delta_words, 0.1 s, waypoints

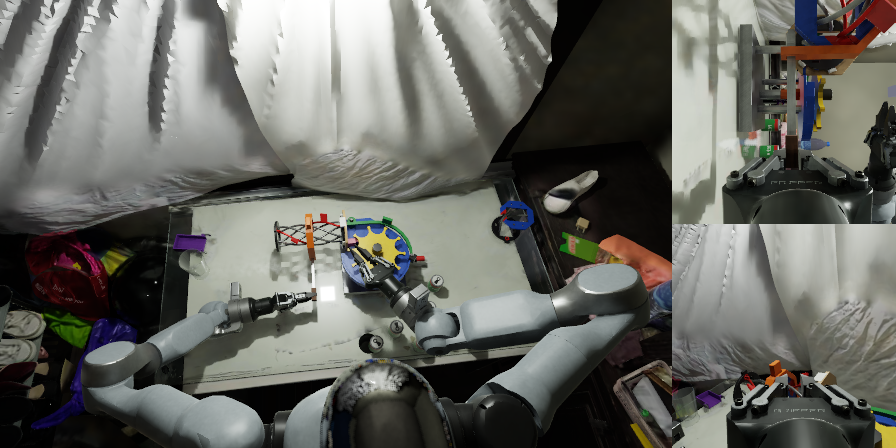R 45 959 427, -60 15 78, 80 16 59, 15. L -71 1142 359, 97 0 23, 0 -100 0, 15. Camera 1230, 0 89 46, 100 0 0

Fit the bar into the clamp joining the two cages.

R right 0 tipaway 0 close 1 L left 1 away 8 tipright 1 close 15
